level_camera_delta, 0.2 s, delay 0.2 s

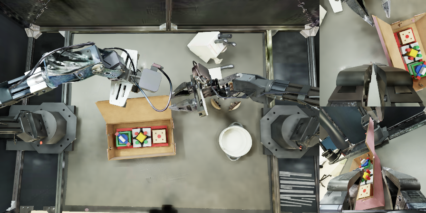R 18 685 85, -95 23 -21, -8 48 87, 35. L -82 625 126, 33 94 -9, -24 -1 -97, 0. Camera 860, -3 99 10, 100 3 0

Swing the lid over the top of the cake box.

R491501499499501500501 L499505500500501500500
